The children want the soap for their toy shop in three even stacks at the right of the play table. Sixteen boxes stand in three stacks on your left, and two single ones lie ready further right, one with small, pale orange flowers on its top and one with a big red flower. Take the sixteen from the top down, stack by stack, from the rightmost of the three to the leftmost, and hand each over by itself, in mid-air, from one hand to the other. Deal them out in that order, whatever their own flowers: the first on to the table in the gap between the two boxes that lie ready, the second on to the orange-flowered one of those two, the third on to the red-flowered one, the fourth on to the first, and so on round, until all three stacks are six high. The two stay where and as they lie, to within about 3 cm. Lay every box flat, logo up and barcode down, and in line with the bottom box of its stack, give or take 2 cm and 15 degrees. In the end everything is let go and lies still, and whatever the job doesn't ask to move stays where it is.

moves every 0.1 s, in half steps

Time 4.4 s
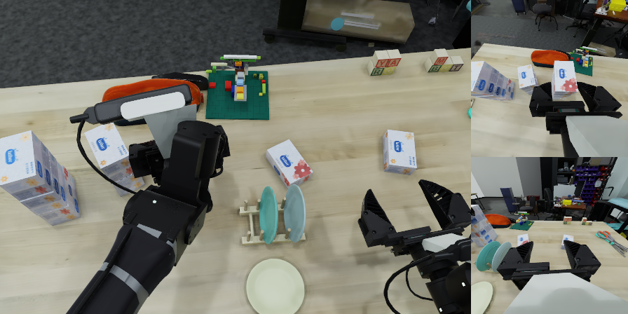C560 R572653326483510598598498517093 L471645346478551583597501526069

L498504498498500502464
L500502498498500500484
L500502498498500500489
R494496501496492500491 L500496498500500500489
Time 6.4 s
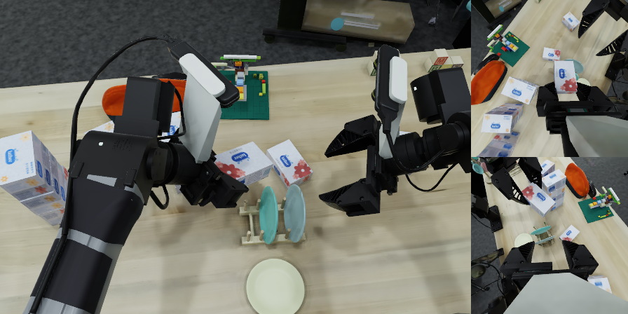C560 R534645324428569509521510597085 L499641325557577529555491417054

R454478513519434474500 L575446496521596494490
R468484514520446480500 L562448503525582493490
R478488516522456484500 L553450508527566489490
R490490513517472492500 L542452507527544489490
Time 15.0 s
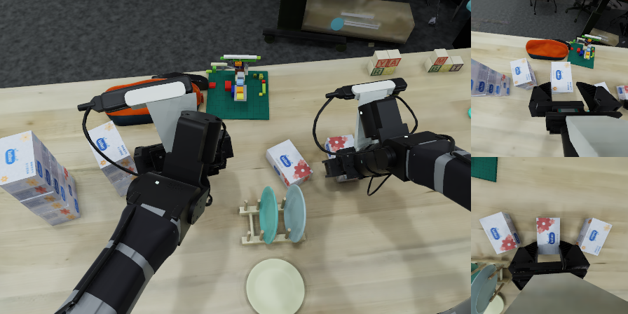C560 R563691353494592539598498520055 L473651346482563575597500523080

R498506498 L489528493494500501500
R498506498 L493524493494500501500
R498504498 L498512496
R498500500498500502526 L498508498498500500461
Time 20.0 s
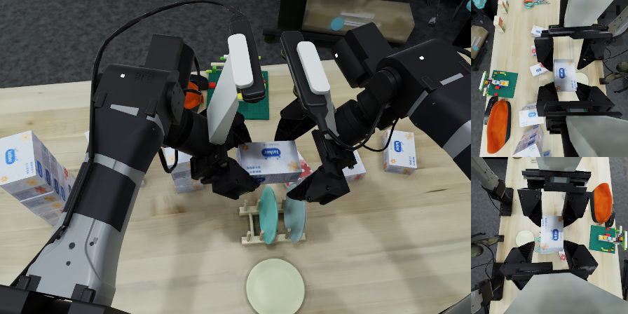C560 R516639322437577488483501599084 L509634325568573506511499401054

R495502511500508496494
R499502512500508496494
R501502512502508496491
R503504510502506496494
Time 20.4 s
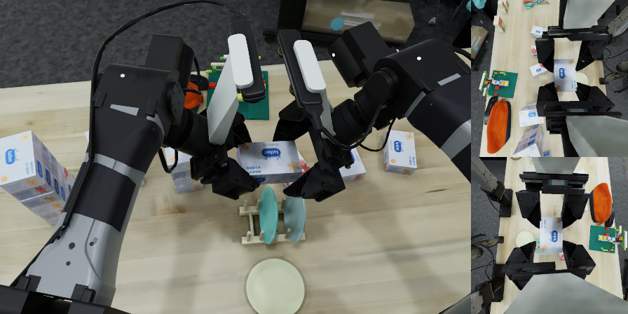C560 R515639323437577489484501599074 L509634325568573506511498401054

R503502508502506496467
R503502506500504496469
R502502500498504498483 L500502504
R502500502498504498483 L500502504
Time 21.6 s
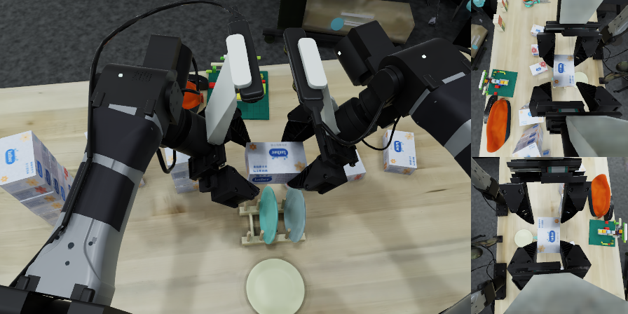C560 R521641325439579492492504600060 L507635326567574507512498401080

R599526529502540500490 L438496499503472494500
R601522534508556501490 L436498495505454489500
R601524536504572498490 L439504491504436482500
R605532536498582496490 L441510487498424480500
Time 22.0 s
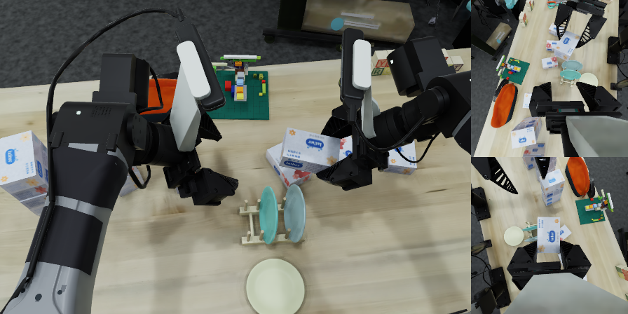C560 R536646334440579514521498598060 L496634329566568531536508407080

R604546538493588495490 L443524489493418477500
R606554540489590495490 L440538495489412477500
R608558542489592495490 L435550503489408477500
R610558545489594495490 L433558506489406477500
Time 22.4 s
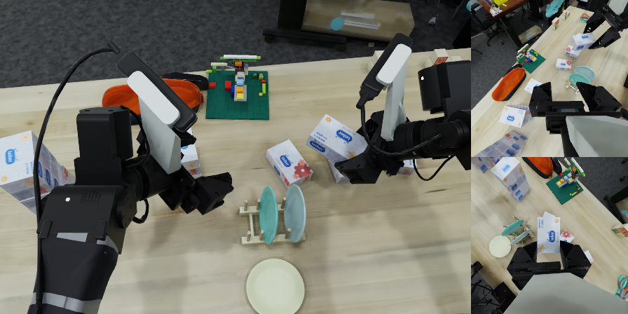C560 R551654342453580537561500579060 L488636331554557561571508430080

R610560545488596497490 L432564512490404479500
R612560545490598497490 L432568516494404481500
R614558543491600495490 L433570521498402486500
R614558541491600495490 L429570522501398488500
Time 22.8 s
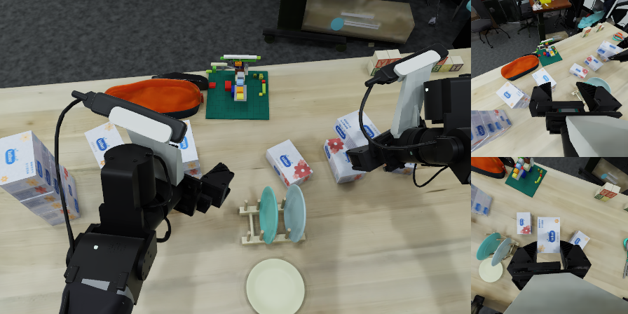C560 R565663351474582551590501543060 L483642335530550582594502465080

R607554536491600495490 L429562522505396493500
R600558527488600497490 L428554518509394495500
R581548515491584495490 L428548512506406499500
R565534511495570493490 L429542502504422502500
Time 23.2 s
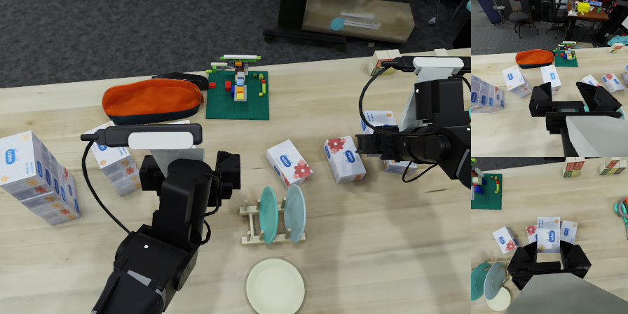C560 R577670356497586552600503501060 L480648339496546589600499505080

R546516505499544494490 L438528495504444504500
R532506506503528494490 L453516493504464504500
R526498505505516493490 L467510490502478504500
R522498504503510492490 L477512491500486504500
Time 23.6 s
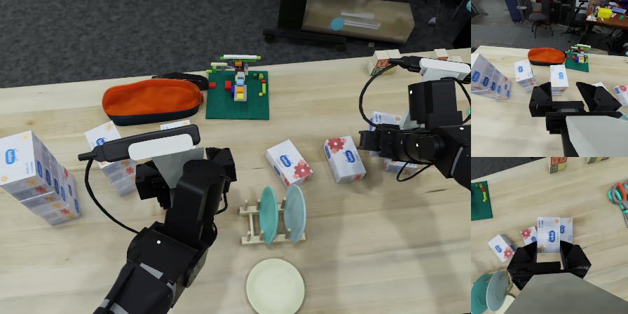C560 R579672356504586550599503487060 L475649339482544588598499521080

R520500504503506492490 L483514492500492504500
R518500504503504492490 L487514492497494506500
R514500504503504492490 L489516491497496506500
R510502499501502494490 L493514493
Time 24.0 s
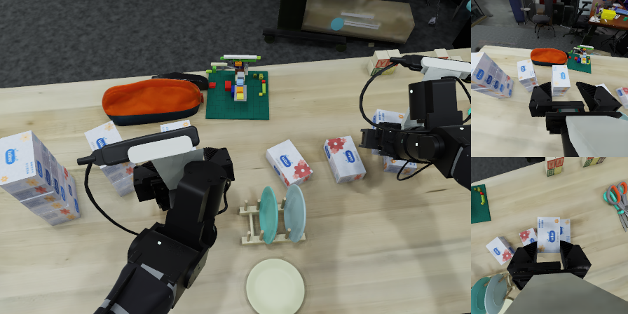C560 R581671357507585552599501485060 L473649338478543588597500524080

R506504497 L495512493
R502506496 L498504498
R500504496
hold
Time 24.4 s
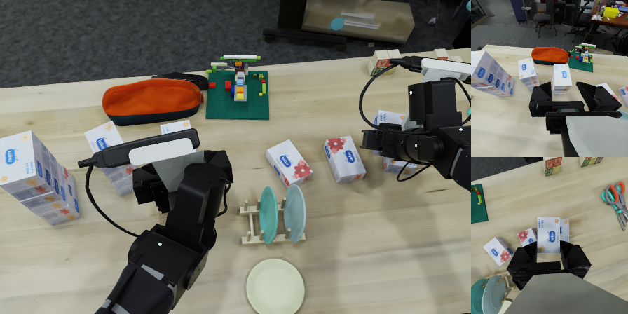C560 R582671356508585552599500485060 L473650338477544587597501525080

hold
hold
R518504502 L501512506
R538508504500496500490 L500524514
R558526507500494500490 L497542526500500500500
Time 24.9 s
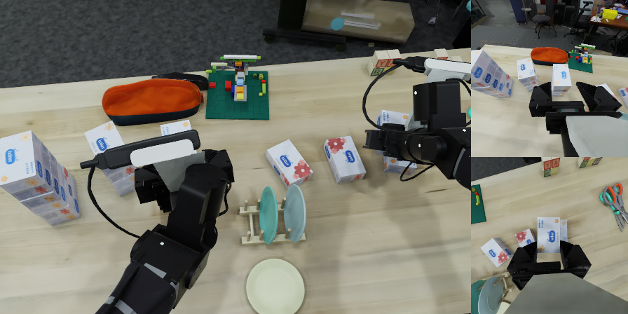C560 R585672357509584553599499484060 L473652339478542588597500525080

R568542506498492500490 L497556530
R546560499494490501490 L493556527
R521566496494488503490 L491550523
R498552496495488506490 L494534517
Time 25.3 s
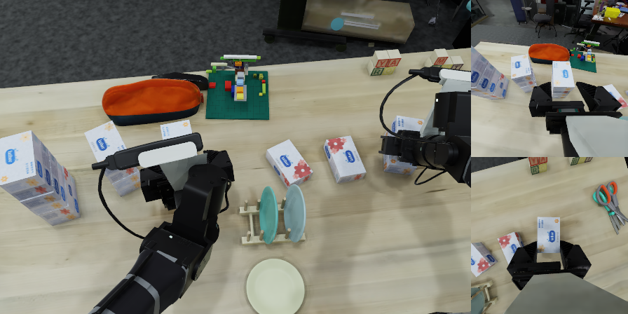C560 R595680358510585552599497485060 L473660343477542588597500525080

R492538497495490506490 L494524513
R494520499498492504490 L495512509
R496512502500496504490 L495506506
R496508500 L497504506
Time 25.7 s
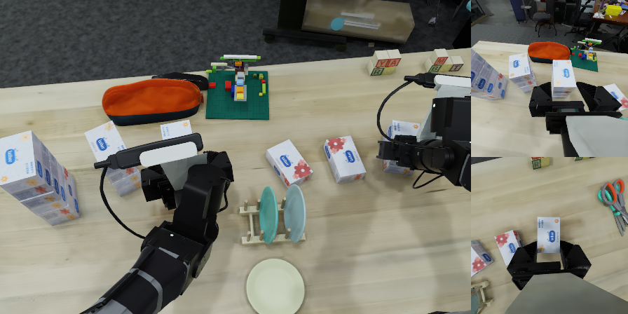C560 R594683358509585552599497487060 L473662344477543587597501525080

R496508500497496506490 L497502506
R496506500497496506490 L497502506
R496506500 L497502506
R496504502 L498500504
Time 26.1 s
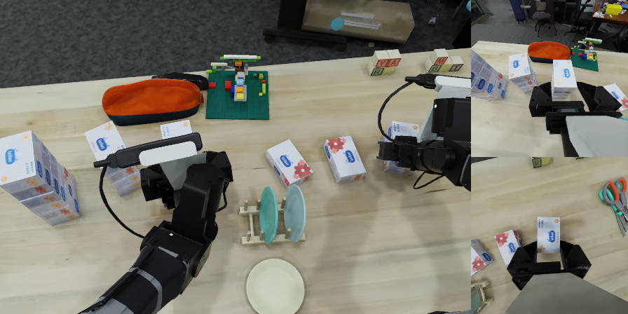C560 R594683358508585552599499488060 L472662344478543587597501524080

R496502502
R496502502500498502531 L500498502500500500462
R496500502500500502531 L500496502500500498462
R498500502500500500520 L500496502500500498483
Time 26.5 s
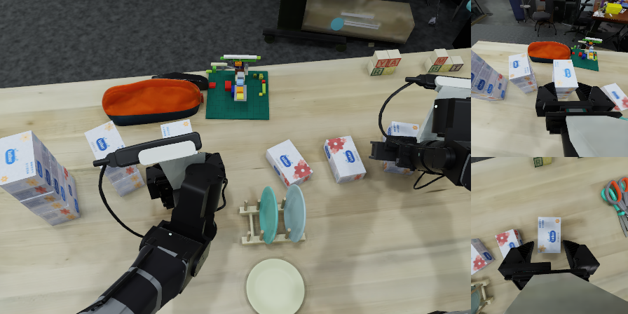C560 R594684357506585552599500488089 L472662344478544587597501524057

L502496502502500498486
R500488496 L502490500502500500486
R501478492 L502484498500500500487
R498450480 L505466494500504498490
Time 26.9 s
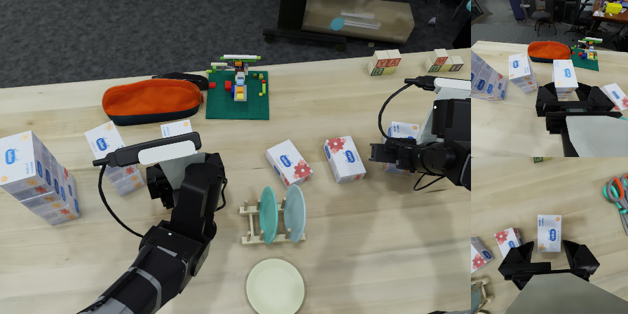C560 R593685355506587548599500489089 L472662344478544587597501524056

R497418473 L509446491500508498490
R499380476512500497500 L519430488498526496490
R498360480516502498500 L527416489498542496490
R481368476516498498495 L539404490501556494490
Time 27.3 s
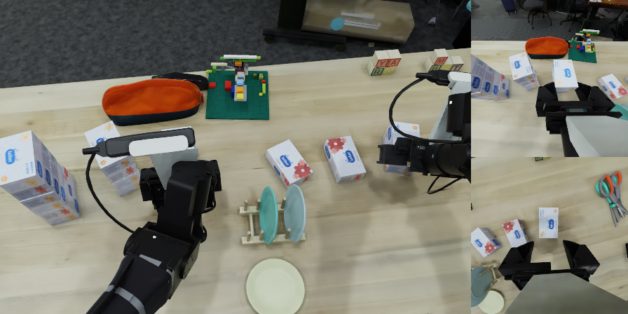C560 R593672347506588547599500489088 L472660339487553584599503513056

R463382472514496498495 L553394492503566492490
R437404471514476498500 L566394489503574492490
R419418471516458500500 L570398486503578494490
R407432469516438502500 L577400481504580496490
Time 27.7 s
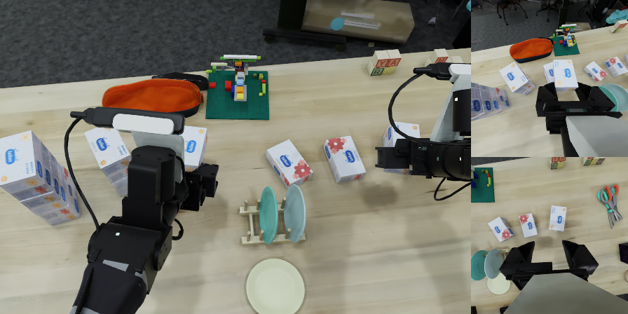C560 R583660341499587550600500503085 L476652336514561578598500482056

R395438468516422502500 L581402477506582497490
R385444469516410502500 L583404475506582497490
R379448466516404504500 L581410477506582499490
R375450466515402506500 L581422477506580501490
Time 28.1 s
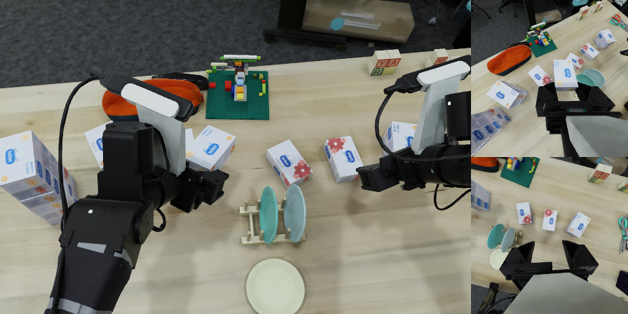C560 R566655335476585546590502544085 L486645332541567562586496448056

R375452466517400506500 L581428477508580501490
R373458467515400508500 L581430477510580501490
R373468467513400510500 L581434479512578501490
R375470468511400509500 L580442483514578502490
